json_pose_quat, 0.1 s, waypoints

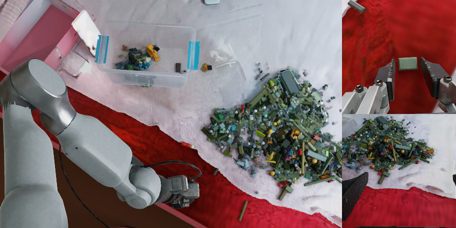R 305 -335 228, 80 20 -57, 25 -97 1, 100. L 265 30 5, 24 -37 -90, -84 -55 0, 32. Camera 125 25 1274, 25 14 -96, 48 -88 0
{"right": {"position": [0.305, -0.335, 0.228], "rotation": [0.053, -0.880, -0.112, -0.459], "gripper": 0.100}, "left": {"position": [0.265, 0.030, 0.005], "rotation": [0.108, 0.858, -0.463, 0.196], "gripper": 0.032}}

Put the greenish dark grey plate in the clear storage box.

{"left": {"rotation": [0.103, 0.859, -0.464, 0.190], "gripper": 0.000}}
